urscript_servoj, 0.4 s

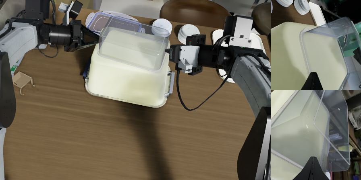R joints 2 120 98 -24 -54 -100, 516 -74 198, 37 83 -42, 60 12 79, 0. L joints 6 130 104 -22 64 -16, 549 142 167, 39 -86 -32, -33 -46 82, 0. Camera 2 -3 719, 57 1 -82, 14 -99 8
servoj([0.0347, 2.0984, 1.7186, -0.4219, -0.9506, -1.7475]) # right
rq_move(255) # right
servoj([0.1124, 2.2676, 1.8203, -0.3842, 1.1229, -0.2749]) # left
rq_move(255) # left

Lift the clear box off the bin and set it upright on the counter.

servoj([0.0731, 2.0772, 1.7213, -0.4380, -1.0018, -1.6781]) # right
servoj([0.0752, 2.2160, 1.8246, -0.4737, 1.1587, -0.3190]) # left
